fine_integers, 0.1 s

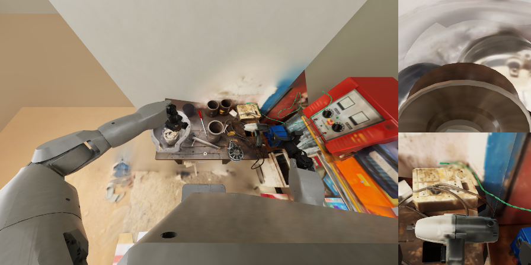R 461 -462 281, 94 -2 -35, -2 -100 3, 89. L 551 229 212, -1 0 -100, -88 48 1, 74. Base. Camera 159 61 924, 44 0 -90, 0 -100 0
46132,-46207,28100,25547,39,17749,8941,55150,22942,21158,15990,-26972,-52,7373,0,0,0

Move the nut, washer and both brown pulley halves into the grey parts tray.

46132,-46207,28111,25567,23,17720,8912,56202,25343,20959,16016,-26947,-18,5828,0,0,5
